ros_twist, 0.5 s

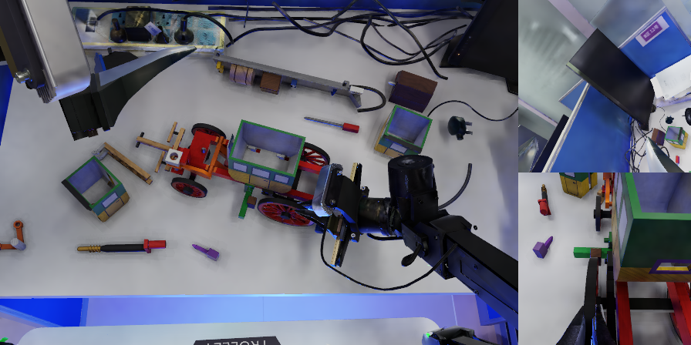R 246 -116 89, 26 83 -49, 95 -30 0, 8. L 239 50 590, 31 -95 -3, -66 -20 -72, 86. Camera -4 10 856, 38 -7 -92, -4 -100 6

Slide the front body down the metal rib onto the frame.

right_twist: {linear: {x: 0.000, y: 0.000, z: 0.000}, angular: {x: 0.00, y: 0.00, z: 0.00}}
right_gripper: {position: 0.000}
left_twist: {linear: {x: 0.075, y: 0.033, z: -0.092}, angular: {x: 0.03, y: 0.20, z: 0.20}}
left_gripper: {position: 0.086}
